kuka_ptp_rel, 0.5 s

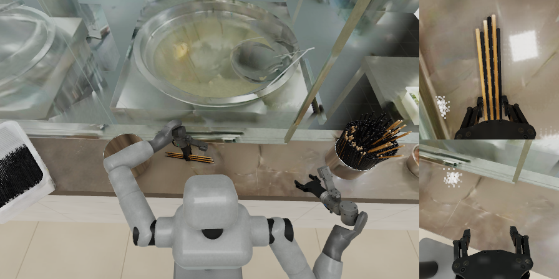R joints -52 29 79 -126 29 44 69, 260 -441 185, 77 27 -58, 35 -93 3, 72. L joints -92 32 106 -78 -29 31 -65, 472 110 15, -3 -21 -98, -99 16 0, 35. Camera -155 24 1202, 53 -2 -85, -1 -100 2

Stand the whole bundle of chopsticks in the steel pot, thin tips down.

L: PTP_REL {A1 -2.11, A2 0.44, A3 -0.19, A4 -0.83, A5 -0.22, A6 0.68, A7 -1.83}
L: GRIP(0.0)
